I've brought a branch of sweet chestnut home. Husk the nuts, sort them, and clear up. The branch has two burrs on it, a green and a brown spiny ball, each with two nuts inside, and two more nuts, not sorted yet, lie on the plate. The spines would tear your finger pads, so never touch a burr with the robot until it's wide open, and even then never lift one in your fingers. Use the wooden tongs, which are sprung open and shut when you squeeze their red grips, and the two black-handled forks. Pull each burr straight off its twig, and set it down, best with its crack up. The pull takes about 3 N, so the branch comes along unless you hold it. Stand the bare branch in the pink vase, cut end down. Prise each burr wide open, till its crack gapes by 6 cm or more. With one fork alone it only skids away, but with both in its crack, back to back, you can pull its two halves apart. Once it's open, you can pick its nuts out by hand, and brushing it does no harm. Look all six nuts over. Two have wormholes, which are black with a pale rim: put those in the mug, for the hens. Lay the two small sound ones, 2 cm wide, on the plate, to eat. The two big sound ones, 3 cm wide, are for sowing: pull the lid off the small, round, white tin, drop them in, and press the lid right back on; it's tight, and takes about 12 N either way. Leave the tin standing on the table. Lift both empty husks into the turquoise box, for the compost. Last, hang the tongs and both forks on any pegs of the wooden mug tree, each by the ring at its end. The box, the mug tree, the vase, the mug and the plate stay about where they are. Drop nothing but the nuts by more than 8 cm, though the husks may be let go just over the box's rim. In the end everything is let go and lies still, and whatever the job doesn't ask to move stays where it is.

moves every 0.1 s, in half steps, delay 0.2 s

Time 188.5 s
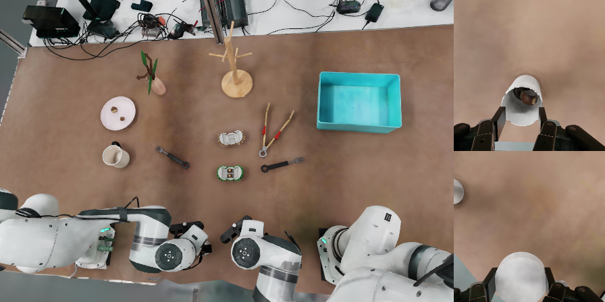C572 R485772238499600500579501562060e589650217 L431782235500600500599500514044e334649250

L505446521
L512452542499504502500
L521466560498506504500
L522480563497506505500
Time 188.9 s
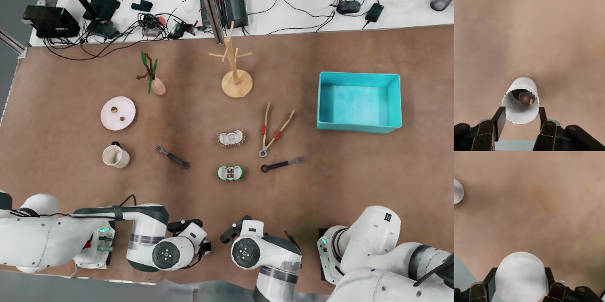C572 R485772238499600500579501562060e589650217 L432776238502600501599498515044e331648250

L528494573499508506500
L532502577497508505500
L538510583497508505500
L535514567498508508500
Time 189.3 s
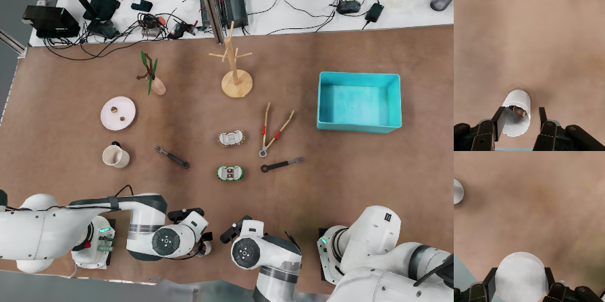C572 R485772238499600500579501562060e589650217 L435773247502600501599498513044e330648252

L539518569498508508495
L541520573498508508495
L546520582498508508500
L539518569498508508500
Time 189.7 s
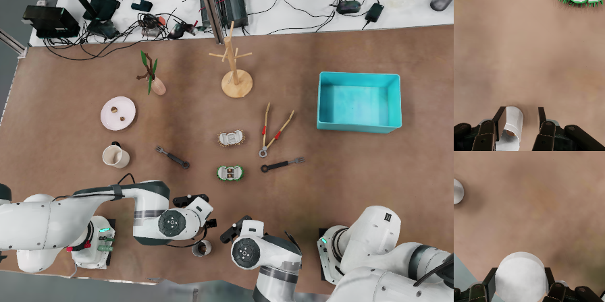C572 R485772238499600500579501562060e589650217 L438774259502600501599498511041e333649254

R471502499 L539520574499508506500
R443504498 L539520576497510505500
R414504496 L544520585497510505500
R418506498499500497490 L538518571497508505500
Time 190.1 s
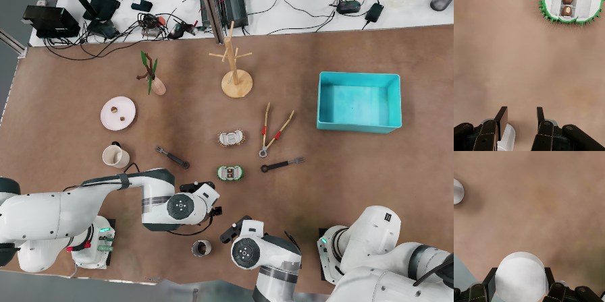C572 R485772238499600500579501562060e588649218 L442775270502600502600498510039e337651257

R409508498 L540520572496508507500
R403510497 L540520575496508507500
R394510497 L545520584496508507500
R411508495 L539520569497508505500
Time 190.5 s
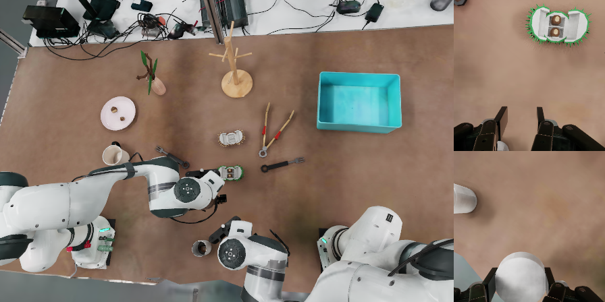C572 R475772238499600500579501561060e578646222 L446776281502600502600498507039e342653261

R407508493495500497490 L540522575497508505500
R402506495 L541522577496508507500
R393506494 L543522587496508507500
R409504494 L539522574496508507500
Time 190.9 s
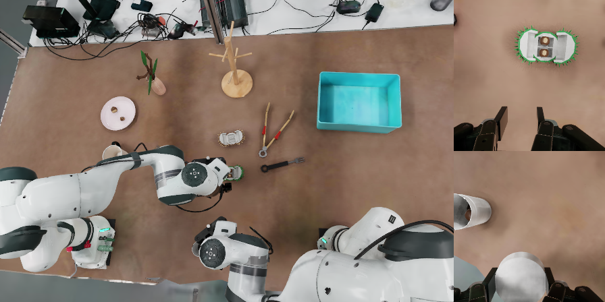C572 R464774237500600500579500561060e565645228 L451777292502600502600498505039e347656264

R405506492 L537530568497508505495
R401506492 L535540563497508505495
R392506492 L534544565497508505500
R412504491 L528538550496506507500
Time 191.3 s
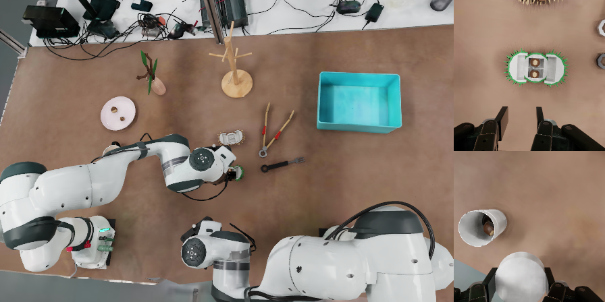C572 R450775237501600500579500561060e552646237 L455780303502600502600498503034e352661269

R421510491495500497490 L523550539495506506500
R434512493495500497490 L518558527495506504500
R440510494 L515564519495506504500
R449508494 L516562517496504503500
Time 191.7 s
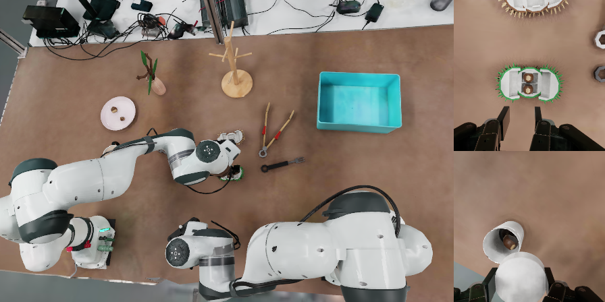C572 R440776237500600499579501561060e543649244 L457784309501600502600499502034e356665271

R460502495 L519550516
R471506496 L519534516
R479508498 L517522515
R485510499 L516516513
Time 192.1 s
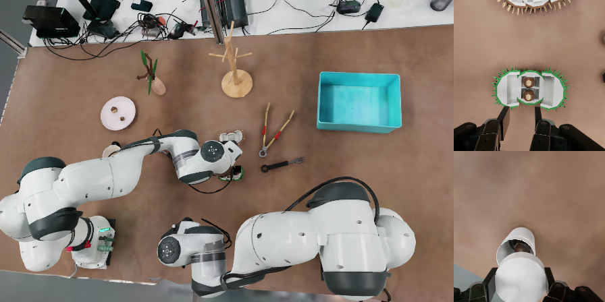C572 R434779236500600497579502561060e536651249 L457790310499600501600501502034e359668273

R487510500 L514514512
R484510501 L514514512
R484508501 L512514511
R481506502 L512516511
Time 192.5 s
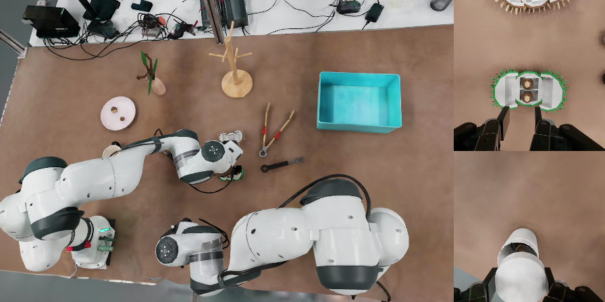C572 R433782236501600497579501561060e534653251 L458791310499600501600501502034e359668273

R481500502e487510516 L512516511
R484496501 L512516511
R484494501 L512516511
R485492499 L512516511
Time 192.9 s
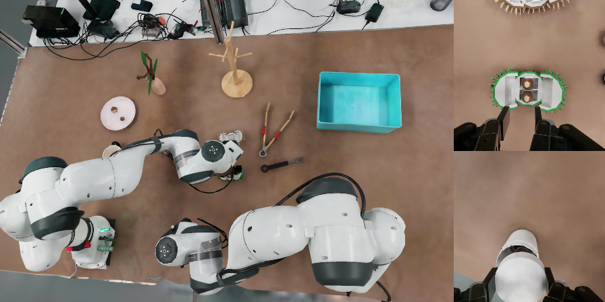C572 R433784236502600497579500561060e532654252 L458791310499600501600501502034e359668273

R487490500 L512516511
R487488500 L511514510
R487488500 L508512506
R487488500 L506506501
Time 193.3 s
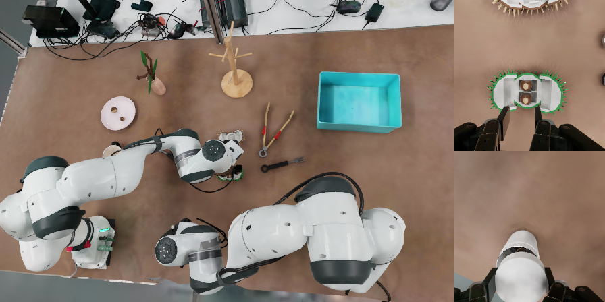C572 R433784236502600497579500561060e531654253 L459792311499600501600501501034e360669274

R487490500 L505502496
R487490498 L505498494
R489492499 L504498493
R493494501 L503498495
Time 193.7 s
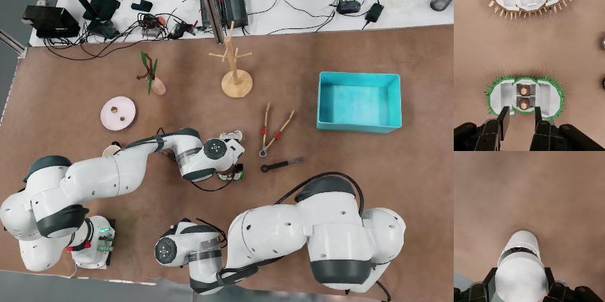C572 R432784236502600497579500561060e531654253 L459793312499600501600501501034e361670275

R493494501 L501498494
R496494500 L501500494
R496496500 L501500494
R498496499 L501500494
